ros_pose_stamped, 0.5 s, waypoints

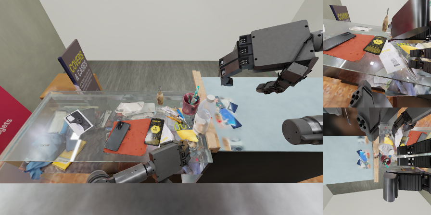R 385 -253 361, 20 -16 -97, -63 -78 0, 61, tips -59 -57 143, -75 -126 141, -52 -147 140, -6 -90 64. L 282 -14 36, 39 36 -85, 73 -68 4, 121, tips -61 50 146, -91 185 128, -69 211 123, -11 105 32. Base. Head 0 50. Camera 58 -1 632, 64 0 -77, 0 -100 0
right_pose: {position: {x: 0.3854, y: -0.2533, z: 0.3607}, orientation: {x: 0.935, y: -0.330, z: 0.125, w: 0.044}}
right_gripper: {position: 0.0614}
right_thumb: {thumb_x: -0.0588, thumb_y: -0.0566, thumb_z: 0.1426}
right_index: {index_x: -0.0749, index_y: -0.1260, index_z: 0.1413}
right_middle: {middle_x: -0.0521, middle_y: -0.1467, middle_z: 0.1402}
right_ring: {ring_x: -0.0055, ring_y: -0.0899, ring_z: 0.0640}
left_pose: {position: {x: 0.2819, y: -0.0136, z: 0.0365}, orientation: {x: -0.880, y: -0.386, z: -0.260, w: 0.091}}
left_gripper: {position: 0.1208}
left_thumb: {thumb_x: -0.0608, thumb_y: 0.0499, thumb_z: 0.1458}
left_index: {index_x: -0.0906, index_y: 0.1853, index_z: 0.1279}
left_middle: {middle_x: -0.0688, middle_y: 0.2112, middle_z: 0.1228}
left_ring: {ring_x: -0.0112, ring_y: 0.1048, ring_z: 0.0320}
base: {forward: 0.0000, left: 0.0000, turn_left: 0.000}
head: {pan: 0.001, tilt: 0.870}

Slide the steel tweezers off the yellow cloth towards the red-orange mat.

right_pose: {position: {x: 0.3853, y: -0.2534, z: 0.3606}, orientation: {x: 0.935, y: -0.330, z: 0.125, w: 0.044}}
right_gripper: {position: 0.0629}
right_thumb: {thumb_x: -0.0587, thumb_y: -0.0569, thumb_z: 0.1424}
right_ring: {ring_x: -0.0055, ring_y: -0.0899, ring_z: 0.0639}
left_pose: {position: {x: 0.2656, y: -0.0108, z: 0.0352}, orientation: {x: -0.880, y: -0.386, z: -0.261, w: 0.092}}
left_gripper: {position: 0.1226}
left_thumb: {thumb_x: -0.0607, thumb_y: 0.0500, thumb_z: 0.1457}
left_index: {index_x: -0.0904, index_y: 0.1850, index_z: 0.1280}
left_middle: {middle_x: -0.0687, middle_y: 0.2111, middle_z: 0.1229}
left_ring: {ring_x: -0.0111, ring_y: 0.1048, ring_z: 0.0322}
base: {forward: 0.0001, left: 0.0001, turn_left: 0.000}
